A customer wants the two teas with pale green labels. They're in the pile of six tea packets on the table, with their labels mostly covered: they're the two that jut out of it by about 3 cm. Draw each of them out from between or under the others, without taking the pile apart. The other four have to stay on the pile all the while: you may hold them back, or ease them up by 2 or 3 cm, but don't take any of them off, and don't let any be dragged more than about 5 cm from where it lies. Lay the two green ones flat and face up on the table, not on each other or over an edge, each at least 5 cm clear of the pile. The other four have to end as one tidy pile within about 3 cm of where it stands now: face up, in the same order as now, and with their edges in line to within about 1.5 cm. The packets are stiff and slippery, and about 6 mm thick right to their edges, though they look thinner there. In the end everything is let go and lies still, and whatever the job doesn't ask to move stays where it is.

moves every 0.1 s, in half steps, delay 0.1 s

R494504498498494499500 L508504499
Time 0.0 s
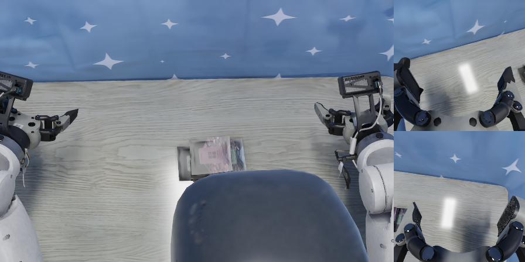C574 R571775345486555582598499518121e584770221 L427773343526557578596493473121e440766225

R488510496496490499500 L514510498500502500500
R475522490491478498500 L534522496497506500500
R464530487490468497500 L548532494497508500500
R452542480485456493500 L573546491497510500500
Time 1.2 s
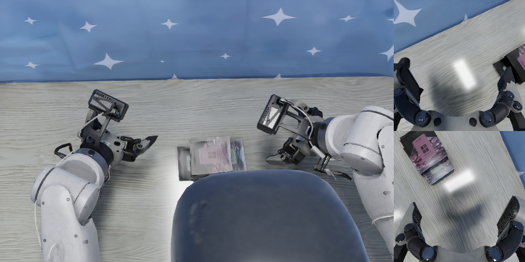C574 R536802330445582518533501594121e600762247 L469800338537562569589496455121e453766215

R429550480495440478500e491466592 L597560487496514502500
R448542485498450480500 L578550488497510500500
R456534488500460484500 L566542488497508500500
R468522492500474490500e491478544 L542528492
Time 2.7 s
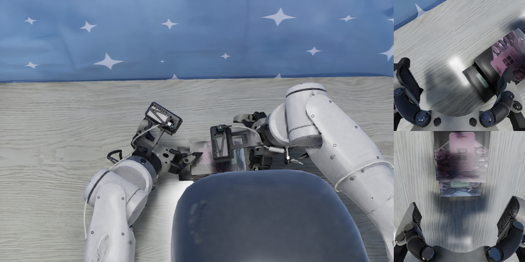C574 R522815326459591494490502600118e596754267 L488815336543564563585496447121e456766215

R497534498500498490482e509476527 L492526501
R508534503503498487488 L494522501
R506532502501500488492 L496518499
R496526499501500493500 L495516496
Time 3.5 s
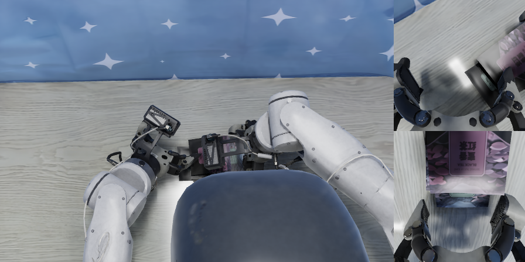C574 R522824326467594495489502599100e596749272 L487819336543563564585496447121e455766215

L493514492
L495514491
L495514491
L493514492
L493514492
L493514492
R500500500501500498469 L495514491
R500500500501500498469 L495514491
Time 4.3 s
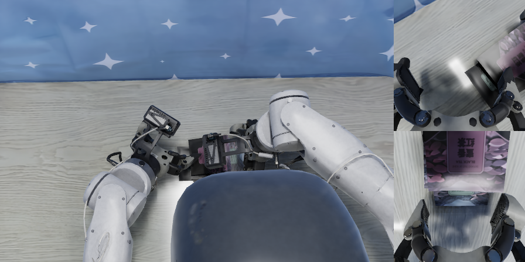C574 R522824326467594495490502599090e597749273 L487819336543563564585496447121e454766215

R500500500500500500480 L493514489
R500500500500500500490e507482513 L493516489
R504500501500500500490e513478516 L493516489
R510500500501500498490 L495516491
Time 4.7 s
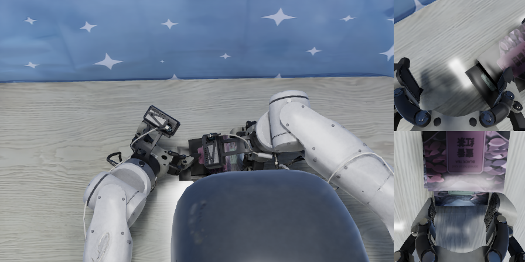C574 R522824326467594495490502599079e598748273 L487819336543563565585496447121e454766215

R522500502 L495516491
R530500504 L493518489
R545502505 L493518489
R553502507e537472501 L493518489
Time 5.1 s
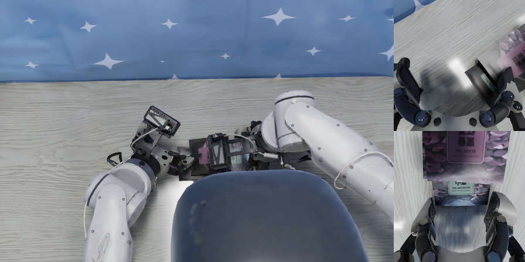C574 R527824326468594495489501599079e602745273 L487819336543563565585496447121e454766215

R558500507e540468504 L492518491
R561500510 L493518492
R559502516498512499490 L495518491
R556502519498524499490 L493516489
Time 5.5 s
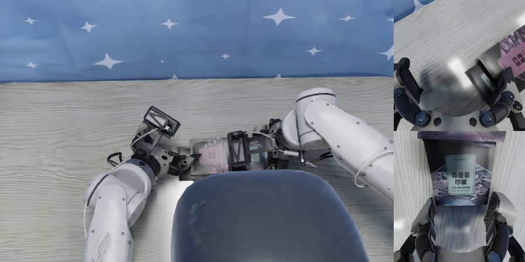C574 R537824327467594495492502600079e608742272 L487819336543563565585496447121e454766215

R556508536500550500490 L492516491
R552514544500570500490e520500480 L493516489
R544518545498576499490e508508483 L495516491
R537518544498576499490 L493514492
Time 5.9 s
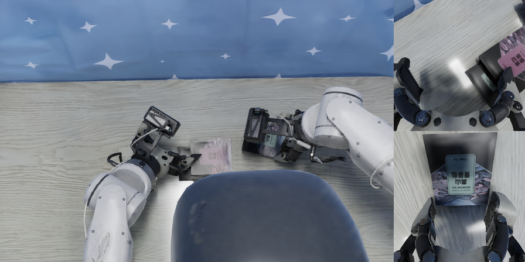C574 R547825337469595510536501593079e611742269 L487820336543563565585496447121e454766215

R521514532499560502490 L492514491
R509512517499540502490 L495514491
R504508508500520500490 L495514491
R499504502 L493514492
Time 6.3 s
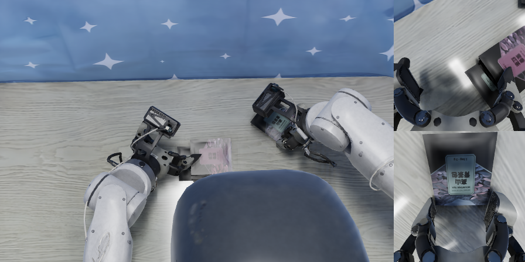C574 R550827342474594519563502578079e610744268 L487820336543563565585496447121e454766215

L492514491
L495514491
L495514491
L493514492
L492514491
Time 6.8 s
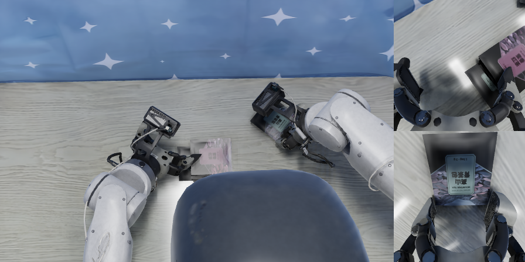C574 R550827342474594520563502577079e610744268 L487820336543563565585496447121e454766215

L495514491
L495514491
L493514492
L492514491
R500500500500500500540 L495510493
R500500500500500500540 L495504496
R500496500500500500533 L497494498
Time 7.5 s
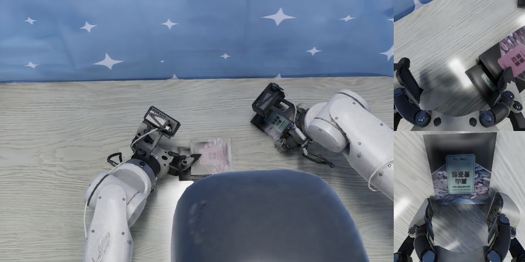C574 R550828341474595519563502577106e610744268 L487820336543564564585496447121e454766215

R500494500500500500514 L498484499
R497476500 L501474496499506502500
R496460499500502500500 L502470494496512502500
R478448498502510501500 L501478486491530508500
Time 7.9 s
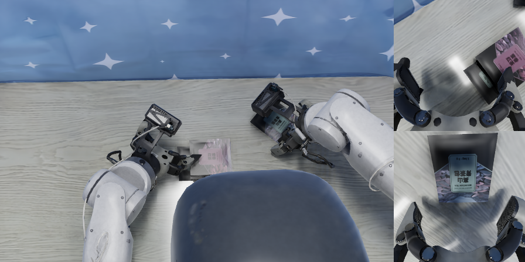C574 R549824341474595519564502577119e610744268 L488816334545566560583495444121e453766218

R465446496500514500500 L502486481489546511500
R446460491505516507500 L499492482488554516500
R436472490511520511500 L500496480487558520500e421496575
R434488484524522521500 L505496478490560523500e411488580
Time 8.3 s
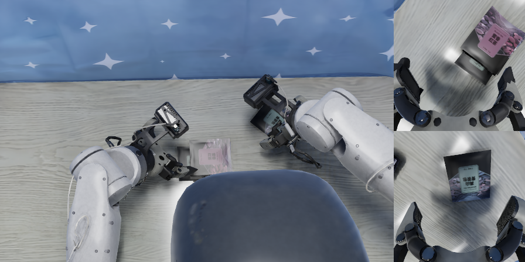C574 R541815340474593527574501567119e611745266 L490815328556576534557495418121e445766227

R431492481536520531500 L503500474491564524500
R441498474540518534500 L504500475493558522500
R450500473541518532500 L501498483497552520500
R465502477533514523500e498538432 L497502485499538517500e417450572
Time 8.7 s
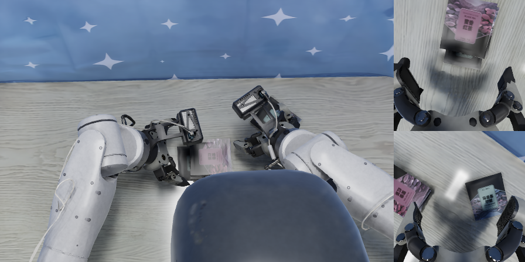C574 R528812340461572558583501556119e612751256 L491815322553585506519495402121e430761242

R476508479522508517500e492530448 L493502492500524513500
R487504490510504510500 L497502495499512507500
R498506493 Le489490511
Le491494505
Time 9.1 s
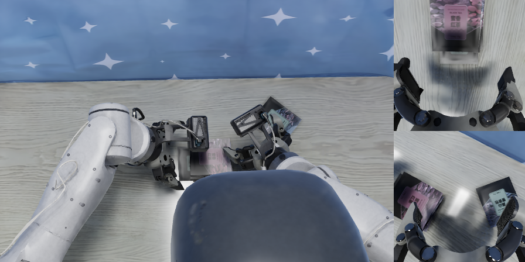C574 R525813338458563565585502553119e612755248 L491815321548588501509496400121e422756250

hold
hold
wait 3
R500508497 L500506500
R500516497 L500512500500502503500
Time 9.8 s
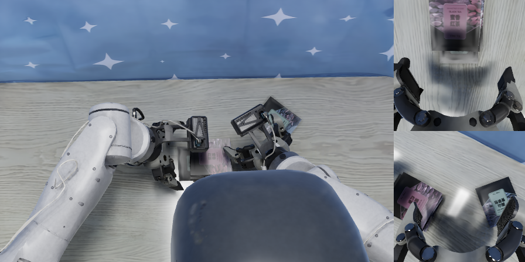C574 R525813338458563565585502553119e612755248 L490815321548588501509496400121e421755251

R499526494500502500500 L500524500499502507489e488486519
R498532493 L500532500498502509489e486482524
R498532493 L494540501500502513482
R500526497 L498540503501500511488
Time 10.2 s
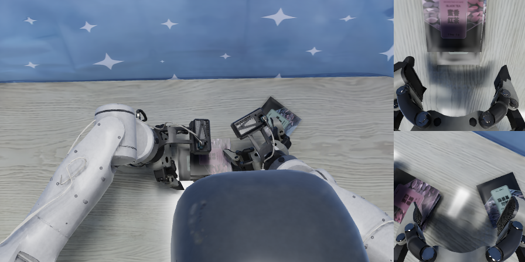C574 R525818337459563566585502552119e610756247 L489822321542591500508496400107e421754254

R500518497 L504534498498500509492e498488522
R499516494 L503530500499500507500e492482527
R499514492 L496518502501502506500
R499512492 L497510500
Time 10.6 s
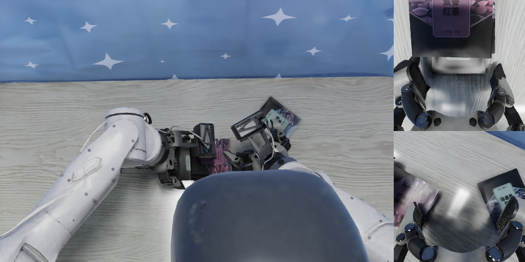C574 R525821338459562567586502552120e610757247 L490828321538593500508496400100e421752257

R501512493
R501510493 Le490488513
R502510491 Le490488513
R502510491 L496498502
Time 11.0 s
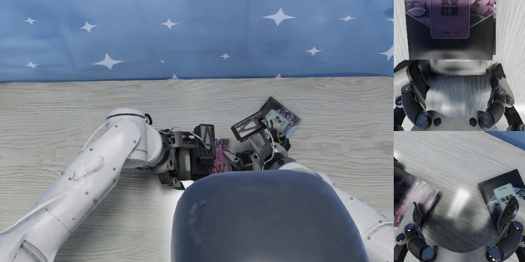C574 R525821338458562567585502552120e610757247 L490828321538593499508496400100e420751258

R499510492
R499510492
R502510491
R502510491
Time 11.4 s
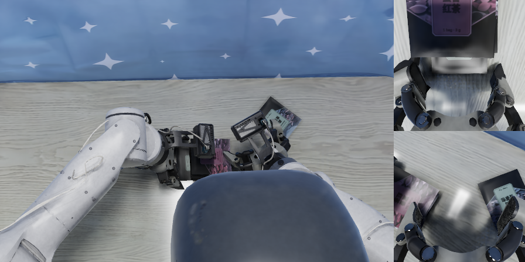C574 R525821338458562567585502552120e610757247 L489828321537593499508496400100e419751258

R502510491
R502510491
R502510491
R502510491
R502510491 L500500500500500500469
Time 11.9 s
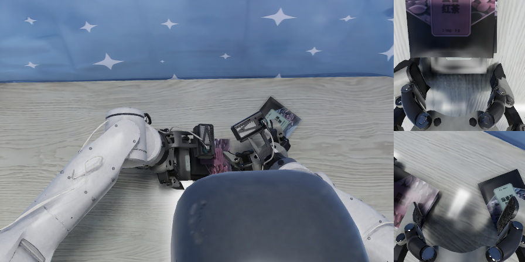C574 R525821338458562567585502552120e610757247 L489828321538593500508496400100e419750258

R502512491 L500500500500500500469
R502512491 L500502500499500502479
R503514490 L501502498499500502488e486482517
R502514491 L494502498500500500488e479476517
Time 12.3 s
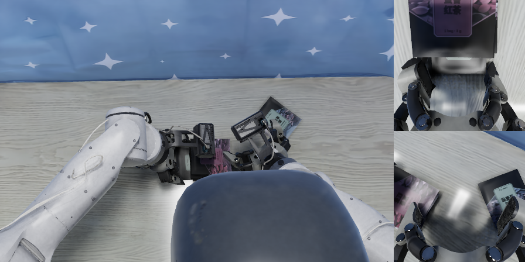C574 R525821338458561567585502552120e610757247 L490827321537593500509496400081e418749259

R501514488 L485504496500500500489
R501514488 L467502497
R503516490 L452502496
R503516490 L438504494e457472494
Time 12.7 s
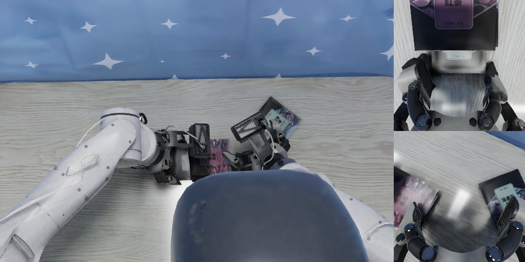C574 R525821337458561567585502552120e609757246 L485827321538592500508496400080e413746260

R503516492 L431504494e452466496
R503514492 L423504495
R503514492 L423504495
R503514492 L425504495
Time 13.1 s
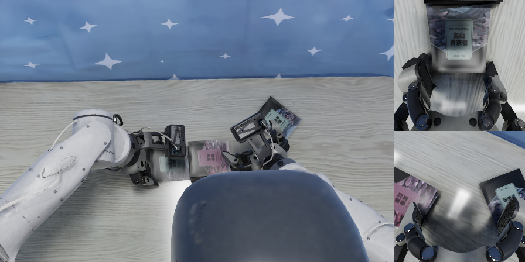C574 R524821337458561567585502552121e609757246 L472827320538592500508497400080e405740258

R505512494 L427504493
R505512494 L435504492e465464496
R505512494 L441504494e469462501
R505512494 L454504494
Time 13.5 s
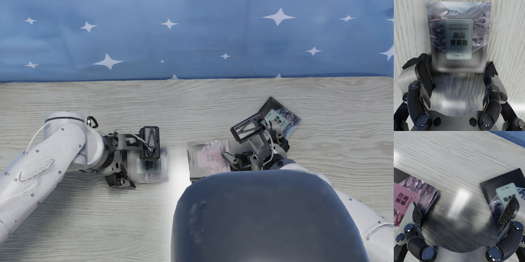C574 R525822337458561567585502552121e609757246 L460827319539592500509496400080e400736255

R505510494 L468504498
R505510494 L485504496
R503512492 L492504497
R503512492 L494504498
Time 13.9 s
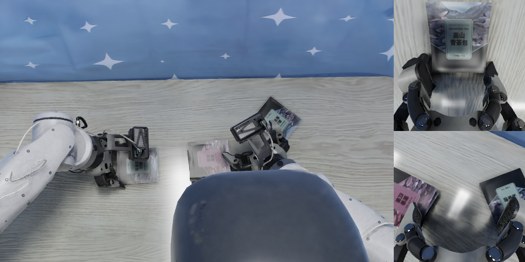C574 R525822337458561567585502552121e609757246 L457827319538592500509497400080e397733255

R505510494 L494504498
R505510494 L495504496
R503512492 L495504496
R503510492 L496502499e498492506
R505510494 L496502499e498492506
R505512494 L497502498
R503512492 L497502498
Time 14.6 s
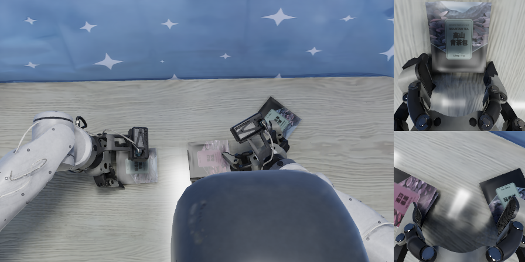C574 R525822337458561567585502552121e609757246 L456827319538593500508496400080e397732256

R505510494
R505510494
R503510492
R504506495 L498502499500500500540
R501500498 L500502497500500500540
R501490498 L501498498500500500532
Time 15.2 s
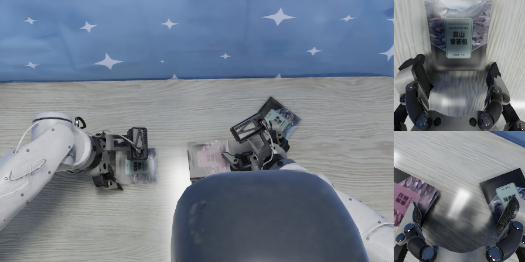C574 R525821337458562566585502552121e609757247 L455828318537593500508496400107e397732256

R500480500 L505492504500500500513e496482512
R503464502500510500500 L502470504e487470510
R503450505502518501500 L499450504
R505446504503532502500 L495430506
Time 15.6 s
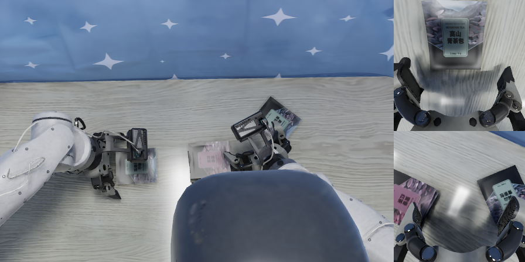C574 R526817337464564568589501546121e609757247 L455824318537593499509495401120e395728256

R510452500502544501500 L491418505
R504456495500548503500 L487426507
R502456497503548502500e440536486 L487442507
R495466496502534504500e442534480 L492462504e486468499
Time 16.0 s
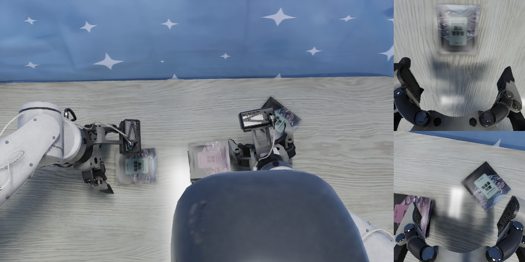C574 R531809337490563577599499513121e603761246 L453811318537593499509495401120e391722255

R494478495501524506500 L493472505e489470504
R498488499500512503500 L498484503
R494494501e483508489 L500492503
R499496502e492504494 L504496501
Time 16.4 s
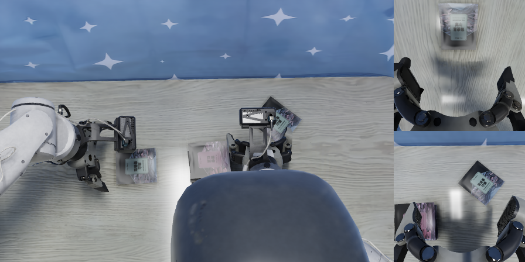C574 R531806336497563578600501503121e596765243 L452808318537593499509496400120e389718255

R499496502 L502496501
R499496502 L502496501
R500494503 L502496501
R500496503 L503498502
R500496503
